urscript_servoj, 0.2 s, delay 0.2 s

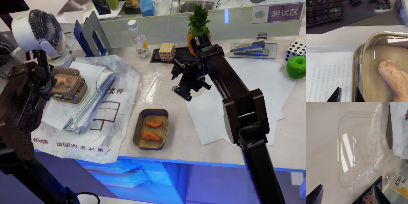R joints 22 140 131 -48 -33 -132, 506 13 89, 16 66 -73, 20 70 68, 52. L joints 18 98 89 -49 -26 -60, 386 501 183, 29 56 -78, 96 -17 23, 13. Camera -121 -192 834, 55 31 -77, 18 -95 -24
servoj([0.3918, 2.4518, 2.2802, -0.8448, -0.5706, -2.3081]) # right
rq_move(104) # right
servoj([0.3170, 1.7143, 1.5547, -0.8487, -0.4596, -1.0423]) # left
rq_move(218) # left

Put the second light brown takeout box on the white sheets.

rq_move(105) # right
servoj([0.3168, 1.7143, 1.5450, -0.8395, -0.4441, -1.0319]) # left
rq_move(220) # left
